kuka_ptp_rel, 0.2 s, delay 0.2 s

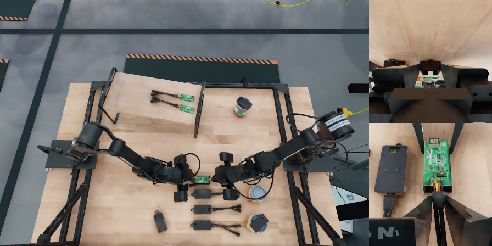R joints 21 96 36 8 12 14, -95 -104 35, -2 64 -77, 100 4 1, 12. L joints -15 121 52 30 -14 -12, -96 -15 12, 2 -79 -61, 100 4 -1, 35. Camera -301 31 1027, 42 0 -91, 1 -100 1

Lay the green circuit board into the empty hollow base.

R: PTP_REL {A1 0.21, A2 -0.02, A3 0.03, A4 -0.18, A5 0.28, A6 0.18}
R: GRIP(0.0)
L: GRIP(0.0)
